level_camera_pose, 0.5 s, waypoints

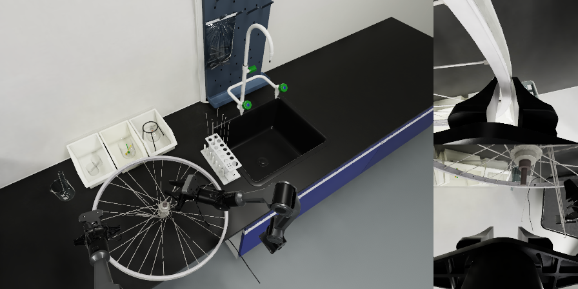R -188 1014 571, -95 6 30, -30 -2 -95, 41. L -477 1102 418, -40 79 47, -88 -19 -44, 14. Camera 1235, 0 79 62, 100 0 0
R453753393405506530470498405041 L381776355460579547412481456014

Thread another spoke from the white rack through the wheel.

R468754408411505546454499411042 L381775355460579547412481456009
